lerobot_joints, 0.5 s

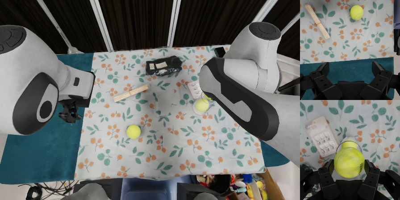R joints -1 -7 3 -139 1 131 46, 472 -237 224, 0 0 -100, -100 0 0, 60. L joints 0 -40 -1 -152 1 114 45, 341 247 320, 3 2 -100, -100 2 -3, 85. Camera 169 -2 851, 36 3 -93, 8 -100 -1
{"right_j1.pos": -1.4, "right_j2.pos": -7.4, "right_j3.pos": 3.1, "right_j4.pos": -138.5, "right_j5.pos": 0.6, "right_j6.pos": 130.9, "right_j7.pos": 46.3, "right_grip.pos": 71, "left_j1.pos": -0.1, "left_j2.pos": -40.1, "left_j3.pos": -1.1, "left_j4.pos": -152.2, "left_j5.pos": 0.5, "left_j6.pos": 113.6, "left_j7.pos": 44.9, "left_grip.pos": 100}

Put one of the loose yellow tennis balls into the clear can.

{"right_j1.pos": -1.7, "right_j2.pos": -7.7, "right_j3.pos": 2.8, "right_j4.pos": -138.7, "right_j5.pos": 0.5, "right_j6.pos": 130.9, "right_j7.pos": 45.9, "right_grip.pos": 24, "left_j1.pos": -0.1, "left_j2.pos": -40.1, "left_j3.pos": -1.1, "left_j4.pos": -152.2, "left_j5.pos": 0.5, "left_j6.pos": 113.6, "left_j7.pos": 44.9, "left_grip.pos": 100}
